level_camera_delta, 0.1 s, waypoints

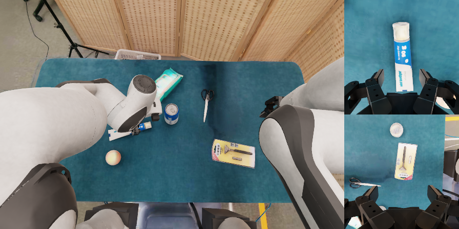R 283 537 158, 0 100 2, -7 2 -100, 85. L -160 789 260, -27 96 -5, 20 0 -98, 62. Camera 863, 1 93 36, 100 -1 0

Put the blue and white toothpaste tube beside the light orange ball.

L494505497500495498501
